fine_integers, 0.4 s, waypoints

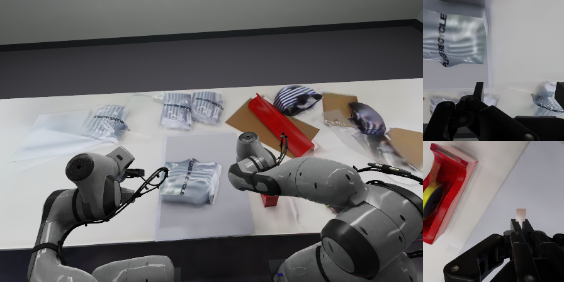R 371 -132 177, -6 -5 -100, -53 85 -1, 8. L 350 361 384, 46 3 -89, 1 100 3, 89. Camera -113 36 1123, 64 -2 -77, -7 -100 -3
37080,-13184,17660,8388,-29490,538,848,34996,36076,38435,194,26614,415,8880

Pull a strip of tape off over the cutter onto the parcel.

43828,3561,16911,15937,-26671,-22,24,34996,36074,38437,193,26613,414,8880
